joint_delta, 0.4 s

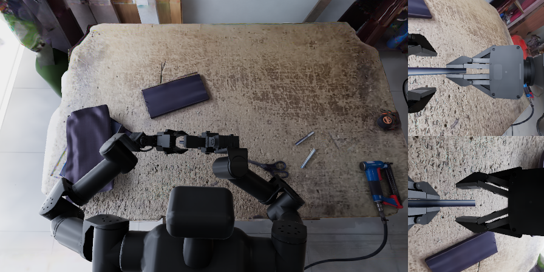R joints -30 -18 52 -121 51 60 83, 421 26 175, 29 46 -84, 94 2 34, 13. L joints -20 53 -35 -122 10 24 -48, 417 85 179, 23 -76 -61, -94 -1 -34, 51. Camera 20 -13 1244, 37 2 -93, 5 -100 0

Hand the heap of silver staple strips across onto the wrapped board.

R500500500500500500499487 L500500502499500505502449
